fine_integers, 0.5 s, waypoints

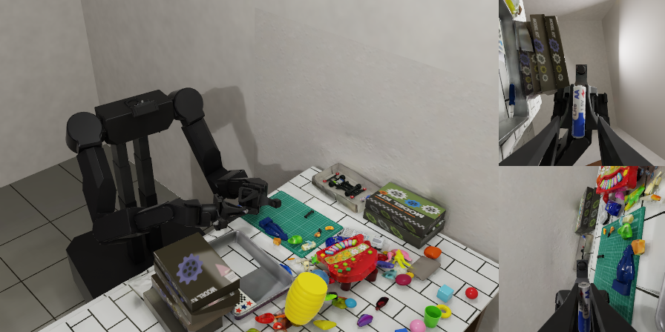R 679 99 148, 34 93 -15, 21 -23 -95, 12. L 646 116 136, 52 -80 29, -21 21 95, 39. Base. Camera 1783 -621 1225, -68 46 -56, 56 83 0
67890,9863,14755,-17393,581,-4686,1180,64562,11572,13632,12482,3332,5463,3863,0,0,0

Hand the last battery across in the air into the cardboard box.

67906,9851,14739,-17393,581,-4686,643,64822,11246,13389,12441,3403,5401,3630,0,0,-1
